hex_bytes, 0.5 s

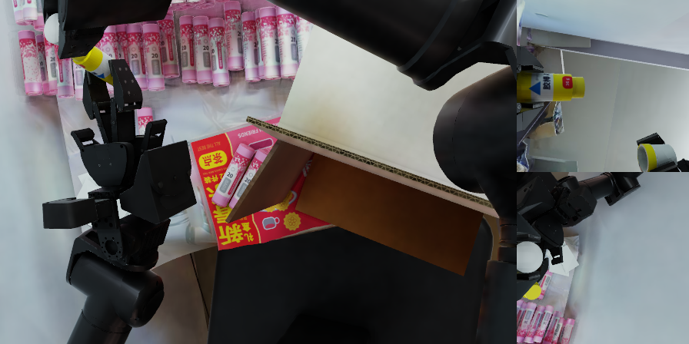R -331 422 110, -62 59 -52, -55 15 82, 28. L -388 572 94, -10 -16 98, 99 -13 8, 29. Camera 867, -31 95 -5, 95 31 0

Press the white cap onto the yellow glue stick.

8918AA8ED6EF83B818E279E29B6811702A34894E3C
